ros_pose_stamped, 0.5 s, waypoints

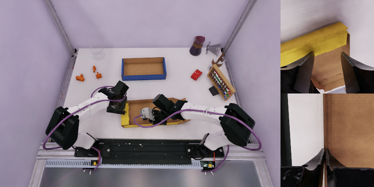R 143 -39 43, -4 56 -83, 100 7 0, 3. L 237 140 63, 28 1 -96, 95 -14 28, 51. Camera -179 25 966, 49 2 -87, 1 -100 -2
right_pose: {position: {x: 0.1434, y: -0.0393, z: 0.0434}, orientation: {x: -0.653, y: -0.698, z: -0.202, w: 0.215}}
right_gripper: {position: 0.0026}
left_pose: {position: {x: 0.2375, y: 0.1396, z: 0.0629}, orientation: {x: 0.747, y: 0.650, z: 0.110, w: 0.089}}
left_gripper: {position: 0.0511}

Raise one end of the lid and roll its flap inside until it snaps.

right_pose: {position: {x: 0.1593, y: -0.0356, z: 0.0385}, orientation: {x: -0.668, y: -0.683, z: -0.220, w: 0.195}}
right_gripper: {position: 0.0000}
left_pose: {position: {x: 0.2376, y: 0.1456, z: 0.0519}, orientation: {x: 0.740, y: 0.670, z: 0.009, w: -0.061}}
left_gripper: {position: 0.0455}
